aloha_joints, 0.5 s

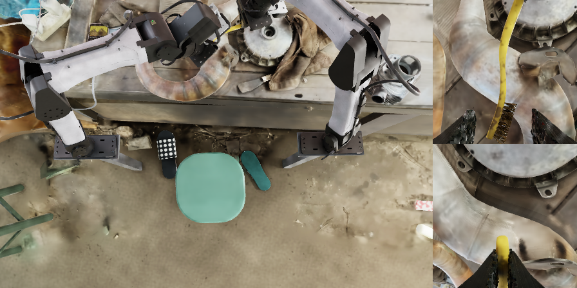R joints 38 114 109 -71 -5 107, 332 -115 165, 14 23 -96, -91 -35 -21, 9. L joints -65 107 99 -50 -19 -6, 254 -2 199, 51 -31 -80, -74 -63 -23, 45. Camera -168 -30 904, 19 0 -98, -1 -100 -1
[-1.132, 1.866, 1.730, -0.871, -0.336, -0.103, 0.48, 0.662, 1.991, 1.909, -1.236, -0.094, 1.863, 0.10]

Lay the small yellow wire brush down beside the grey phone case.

[-1.130, 1.870, 1.732, -0.857, -0.343, -0.104, 0.47, 0.665, 1.993, 1.920, -1.255, -0.083, 1.873, 0.00]
